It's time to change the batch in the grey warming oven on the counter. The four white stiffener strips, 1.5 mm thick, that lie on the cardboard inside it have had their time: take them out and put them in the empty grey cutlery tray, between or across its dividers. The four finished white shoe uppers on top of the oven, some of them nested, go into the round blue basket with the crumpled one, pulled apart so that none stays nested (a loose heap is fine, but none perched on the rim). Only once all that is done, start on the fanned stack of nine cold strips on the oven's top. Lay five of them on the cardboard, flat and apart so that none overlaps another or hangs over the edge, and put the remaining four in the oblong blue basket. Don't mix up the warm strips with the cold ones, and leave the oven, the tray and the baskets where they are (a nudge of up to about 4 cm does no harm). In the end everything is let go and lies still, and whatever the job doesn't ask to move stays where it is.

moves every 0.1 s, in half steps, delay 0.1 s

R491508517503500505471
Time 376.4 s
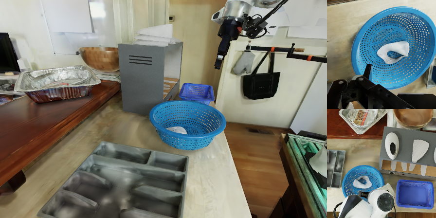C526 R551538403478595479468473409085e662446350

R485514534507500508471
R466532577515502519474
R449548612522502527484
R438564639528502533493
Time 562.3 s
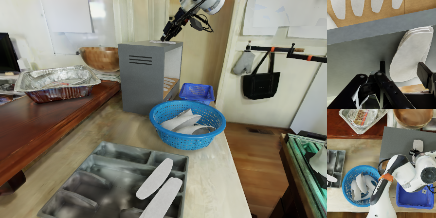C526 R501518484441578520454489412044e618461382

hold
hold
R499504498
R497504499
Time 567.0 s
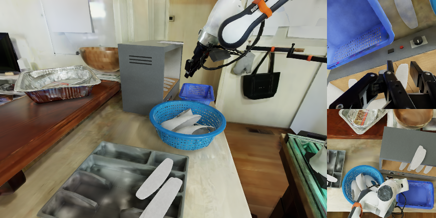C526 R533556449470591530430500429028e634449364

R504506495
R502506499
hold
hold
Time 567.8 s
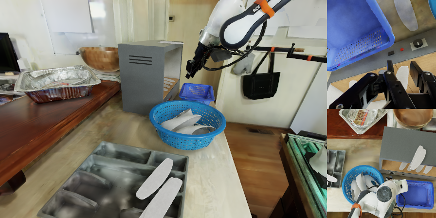C526 R534556448471591530429501429028e635448363

R496524493485536497500
R498536488475552493500
R493544488470564492500
R485548490468570493500
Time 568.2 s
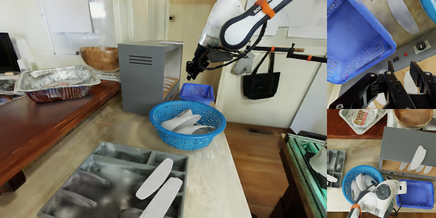C526 R536559446477593528417497444028e634449363

R479552491467574491500
R477556492466574492500
R478556494466574492500
R478556494466574492500
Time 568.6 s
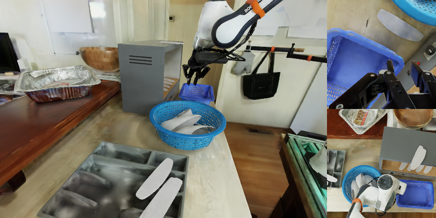C526 R537565443490598520402494479028e630451367

R478552494468566493500
R476548495469560494500
R476540495475548496500
R477534497479538496500
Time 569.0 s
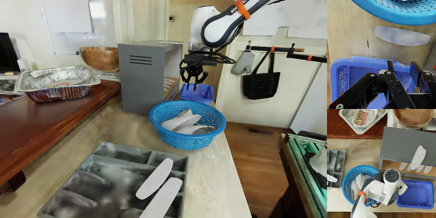C526 R537572442497600508401496514028e624454372

R478552494485524497500
R481570490489514497500
R482592489492508498500
R480604493496504500500
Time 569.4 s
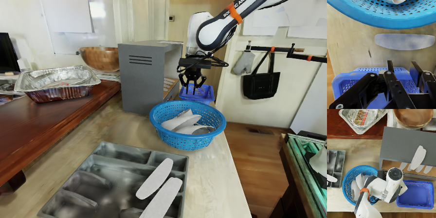C526 R537578441500600502403499526028e621457376

R478612498
R482616501
R486604503
R488592502
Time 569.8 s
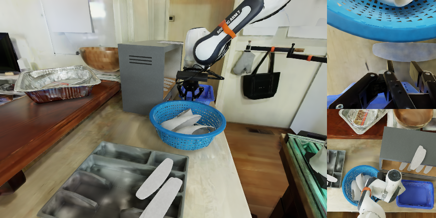C526 R536592440500600501404500527028e615461380

R488566502
R488544502
R487526505
R487516505
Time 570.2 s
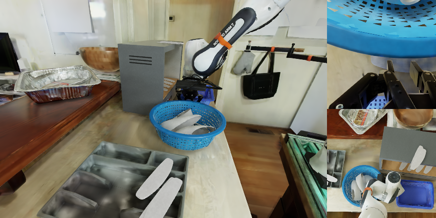C526 R536601440500600500404500527028e612465383

R487512505
R487512505
R487512505
R489512504
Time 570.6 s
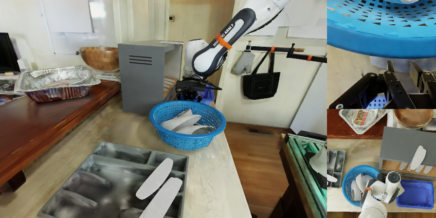C526 R536601440500600501404500527028e611465383

R490510503
R492506502
R497502502
hold
